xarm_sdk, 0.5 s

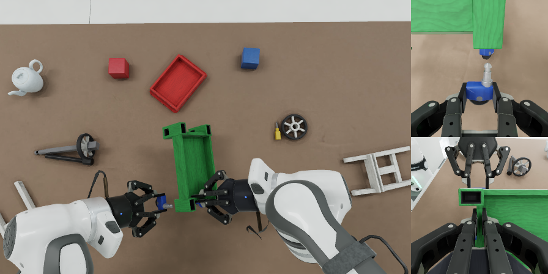R 381 24 149, -9 88 -47, 99 11 0, 9. L 367 124 110, 7 -64 -76, -99 -12 1, 38. Camera 454 0 873, 12 0 -99, -1 -100 0
right.set_servo_cartesian([381.0, 24.4, 148.8, -179.8, -61.9, 95.9])
right.set_gripper_position(89)
left.set_servo_cartesian([367.2, 123.8, 110.1, 179.6, -40.2, -82.9])
left.set_gripper_position(371)

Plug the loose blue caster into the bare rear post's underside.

right.set_gripper_position(0)
left.set_servo_cartesian([371.5, 110.9, 118.9, 179.1, -39.7, -82.2])
left.set_gripper_position(0)
